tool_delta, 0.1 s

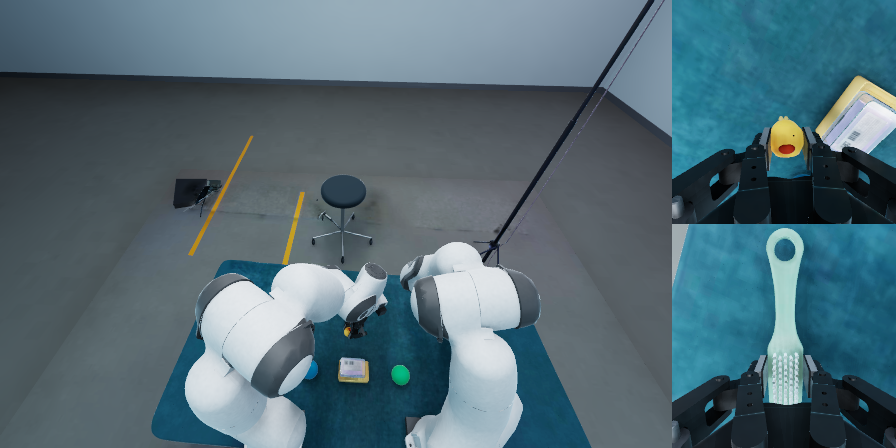R 392 1065 541, 5 100 1, 33 -1 -94, 31. L 53 1014 398, -20 97 -15, 45 -4 -89, 26. Camera 1121, 0 74 67, 100 0 0

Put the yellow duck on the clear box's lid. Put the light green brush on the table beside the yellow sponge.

R485509461501494502470 L464578485504501498474
